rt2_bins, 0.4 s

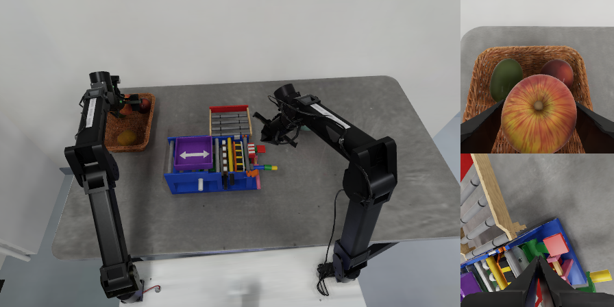R 412 -123 140, 27 41 -87, -45 -75 -49, 0. L 646 378 120, 66 -3 -75, -4 -100 1, 71. Camera -134 23 865, 57 -4 -82, -8 -100 -1

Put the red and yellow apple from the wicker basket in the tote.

0 128 128 128 128 128 128 255 97 105 147 125 151 120 169
